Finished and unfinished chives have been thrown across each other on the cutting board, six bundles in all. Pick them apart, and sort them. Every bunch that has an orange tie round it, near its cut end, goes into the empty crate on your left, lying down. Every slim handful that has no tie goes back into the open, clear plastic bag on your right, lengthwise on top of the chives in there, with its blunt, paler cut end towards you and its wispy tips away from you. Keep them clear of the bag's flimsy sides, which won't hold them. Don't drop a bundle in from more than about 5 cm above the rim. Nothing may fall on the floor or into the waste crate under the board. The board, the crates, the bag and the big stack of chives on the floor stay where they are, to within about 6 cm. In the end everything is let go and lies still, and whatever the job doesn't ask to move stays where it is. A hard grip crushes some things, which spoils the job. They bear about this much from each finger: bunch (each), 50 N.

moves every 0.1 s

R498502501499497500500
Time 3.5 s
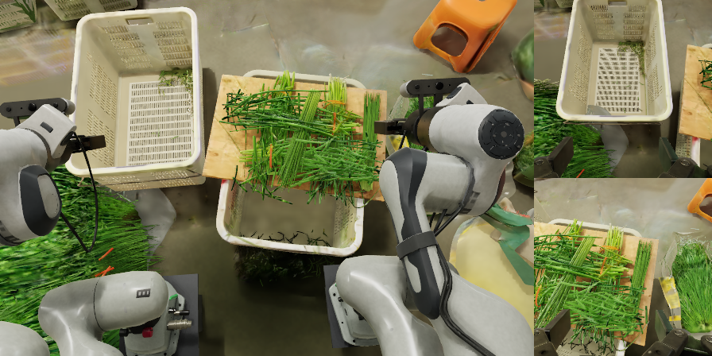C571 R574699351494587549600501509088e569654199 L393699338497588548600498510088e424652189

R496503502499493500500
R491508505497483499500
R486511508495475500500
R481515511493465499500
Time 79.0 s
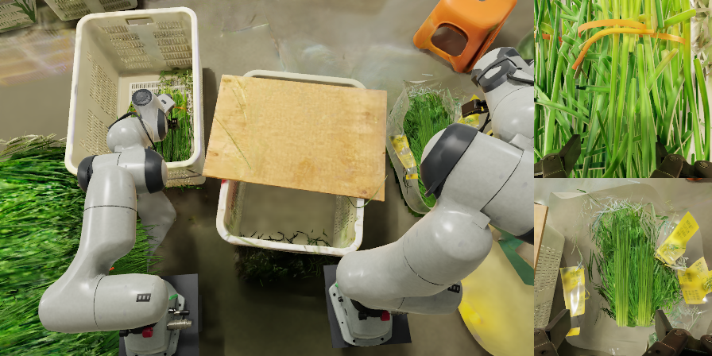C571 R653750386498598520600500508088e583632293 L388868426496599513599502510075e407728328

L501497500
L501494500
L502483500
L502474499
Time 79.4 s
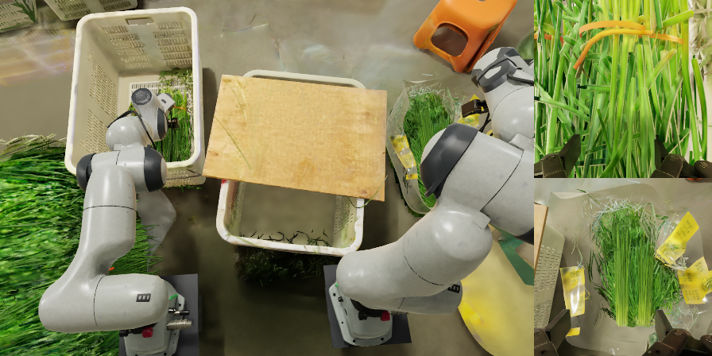C571 R653750386498598520600500508088e583632293 L388866426496599513599502510075e407724329

L503457497
L503444494
L503426490
L503413485
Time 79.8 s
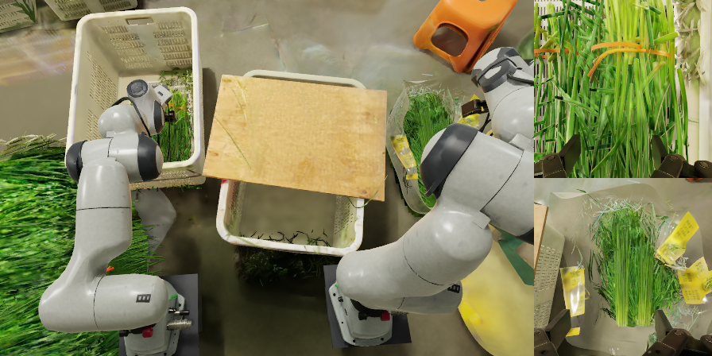C571 R653750386498598520600500508088e583632293 L388854427496599514599503510075e408712331

L502403481499501498505
L502398478499501498505
L502397476499502498507
L502398475498502499500
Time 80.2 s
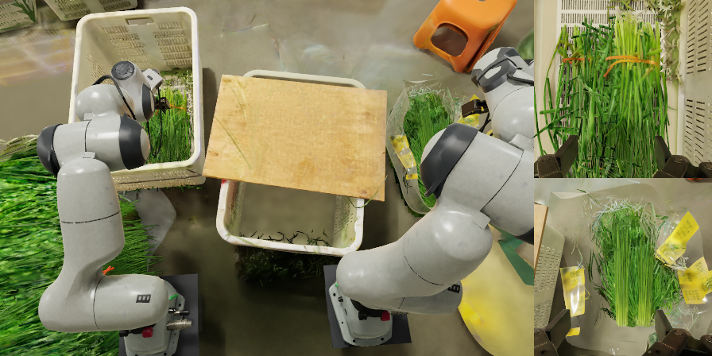C571 R653750386498598520600500508088e583632293 L388821424497599515599502512081e408680327

L502399475498503499500
L502400478499503499500
L501405481
L501411484
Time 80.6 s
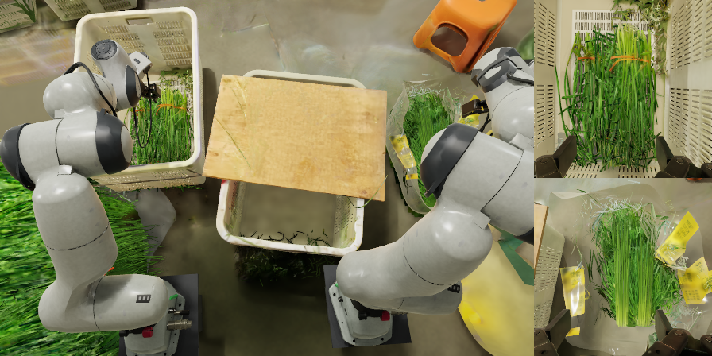C571 R653750386498598520600500508088e583632293 L389791418498599514599501512082e409658316

L500425488500503500505
L500437492500503500505
L500457497500503500505
L500471501
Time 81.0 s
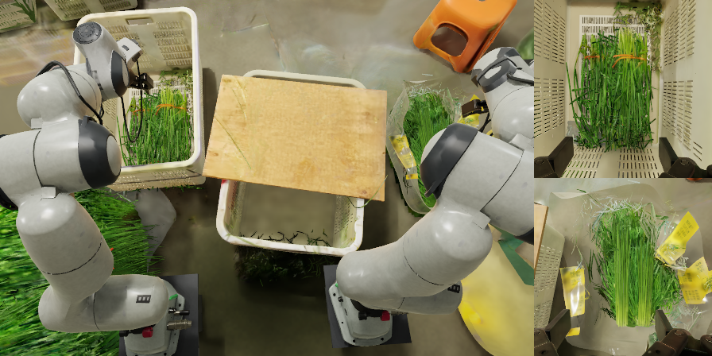C571 R653750386498598520600500508088e583632293 L389772414498599513599500512088e410646305

L500486505
L500494508
L500498509
L500498510
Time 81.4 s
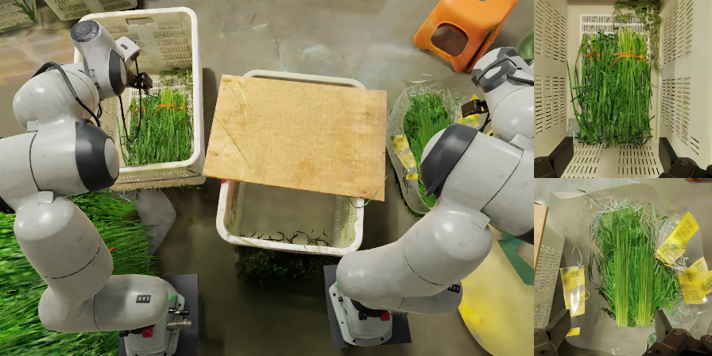C571 R653750386498598520600500508088e583632293 L389771413499599513599500512088e410644304

L499497511
L499496512
L499496512
L499497512
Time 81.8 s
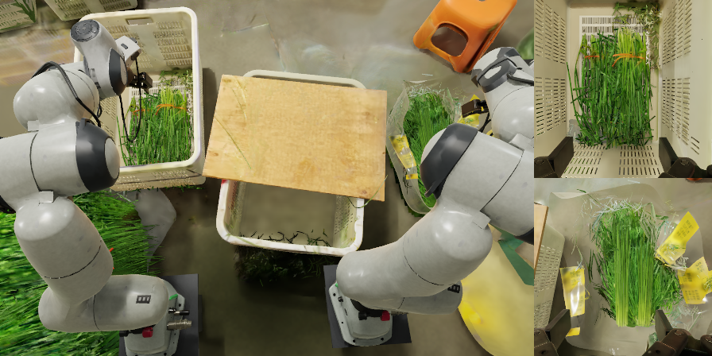C571 R653750386498598520600500508088e583632293 L389770413498599513599500510088e410644304

L499498510
L499501507
L499504504
L500505503
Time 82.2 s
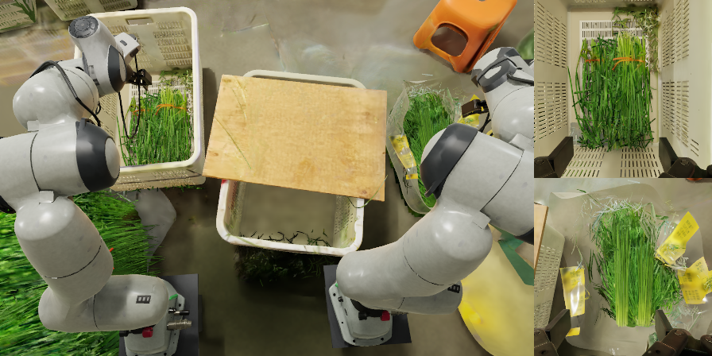C571 R653750386498598520600500508088e583632293 L389769415498599514600501509088e410645304

L500506502
L500504502
L500502501
hold
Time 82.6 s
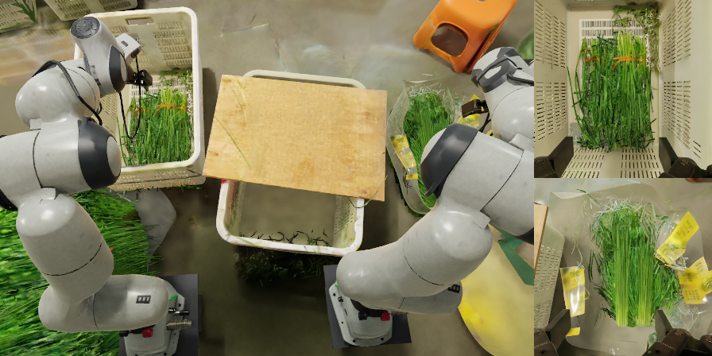C571 R653750386498598520600500508088e583632293 L389770416498599513600501509088e410646305

hold
L501498499
L501498499
L501499499
